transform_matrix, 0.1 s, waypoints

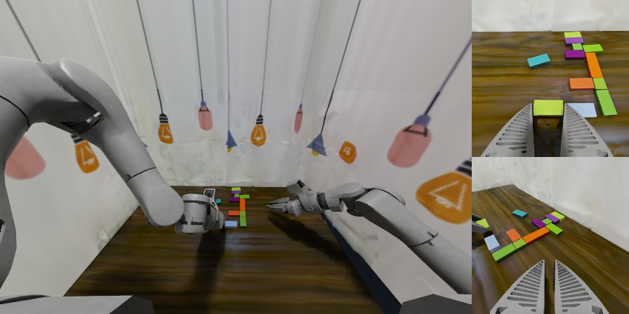R 363 -149 69, 51 57 -64, 75 -66 0, 15. L 300 113 44, 57 -3 -82, -4 -100 1, 54. Base. Camera -122 25 585, 89 0 -45, 0 -100 1
right matrix: 0.424 0.748 0.510 0.363 0.482 -0.664 0.572 -0.149 0.766 0.004 -0.642 0.069; gripper: 0.015
left matrix: 0.818 -0.044 0.573 0.300 -0.032 -0.999 -0.031 0.113 0.574 0.007 -0.819 0.044; gripper: 0.054
base: 0.000 0.000 0.000

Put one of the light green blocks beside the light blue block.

right matrix: 0.417 0.758 0.502 0.363 0.491 -0.653 0.577 -0.149 0.765 0.006 -0.644 0.069; gripper: 0.016
left matrix: 0.825 -0.032 0.565 0.297 -0.024 -0.999 -0.023 0.113 0.565 0.005 -0.825 0.042; gripper: 0.045
base: -0.001 0.001 0.000
